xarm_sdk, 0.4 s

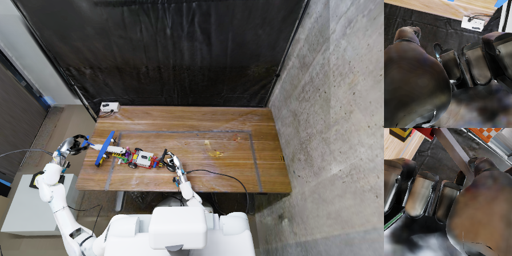R 471 138 151, 31 95 8, -95 30 6, 11, tips -24 -151 235, -24 -171 237, -7 -144 142, 13 -146 138, 32 -150 128. L 487 552 326, 46 -58 -67, 81 58 5, 29, tips -33 150 231, -34 188 233, -12 152 144, 5 158 133, 24 162 123. Camera -106 -29 1373, 55 -2 -83, -2 -100 2
right.set_servo_cartesian([471.2, 138.0, 150.8, 34.8, 84.3, 107.0])
right.set_gripper_position(98)
right.move_thumb(-23.8, -151.1, 234.6)
right.move_index(-24.0, -170.7, 236.7)
right.move_middle(-7.5, -144.1, 141.8)
right.move_ring(12.5, -146.0, 137.6)
right.move_little(32.2, -149.6, 128.1)
left.set_servo_cartesian([487.0, 552.0, 326.4, 175.3, 47.8, 122.0])
left.set_gripper_position(263)
left.move_thumb(-32.6, 149.6, 231.4)
left.move_index(-34.2, 188.1, 232.6)
left.move_middle(-12.3, 152.4, 143.9)
left.move_ring(5.3, 158.4, 133.0)
left.move_little(24.1, 162.5, 123.1)

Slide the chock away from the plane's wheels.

right.set_servo_cartesian([471.7, 134.8, 148.9, 28.5, 82.5, 100.4])
right.set_gripper_position(0)
right.move_thumb(-24.1, -150.4, 235.0)
right.move_index(-23.8, -169.8, 236.4)
right.move_little(32.1, -149.7, 128.0)
left.set_servo_cartesian([465.8, 601.3, 290.5, 176.0, 51.7, 133.3])
left.set_gripper_position(253)
left.move_middle(-12.2, 152.3, 144.0)
